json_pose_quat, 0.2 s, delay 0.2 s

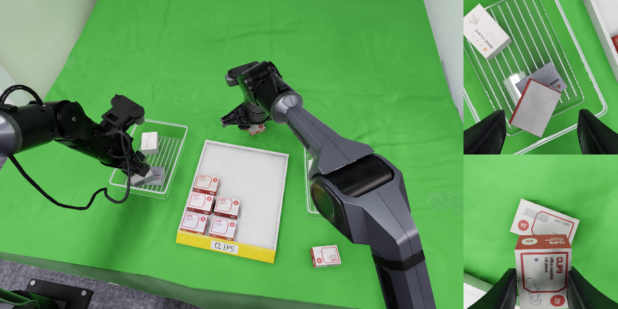R 487 -24 74, 33 3 -94, 43 -90 12, 36. L 315 218 110, 27 -20 -94, -47 -88 5, 53. Camera 12 -38 689, 51 8 -85, 15 -99 0
{"right": {"position": [0.487, -0.024, 0.074], "rotation": [0.023, 0.959, 0.227, 0.167], "gripper": 0.036}, "left": {"position": [0.315, 0.218, 0.110], "rotation": [0.064, 0.957, -0.233, 0.158], "gripper": 0.053}}

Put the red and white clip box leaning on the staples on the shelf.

{"right": {"position": [0.474, -0.018, 0.077], "rotation": [0.089, 0.772, 0.615, 0.136], "gripper": 0.029}, "left": {"position": [0.305, 0.221, 0.096], "rotation": [0.103, 0.928, -0.318, 0.163], "gripper": 0.055}}
